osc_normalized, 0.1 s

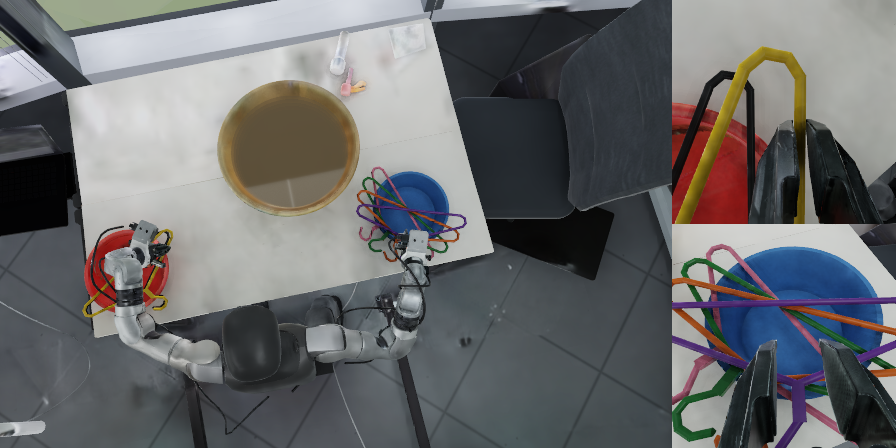R 230 -419 153, 79 -24 -57, -30 -95 -2, 26. L 326 244 133, 28 -43 -86, -53 -81 23, 7. Camera 25 -171 1478, 20 -4 -98, -20 -98 0

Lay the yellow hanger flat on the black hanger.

[-0.001, 0.002, -0.001, 0.000, 0.000, 0.000, 0.38, 0.002, -0.002, -0.001, 0.000, 0.000, 0.000, 1.00]
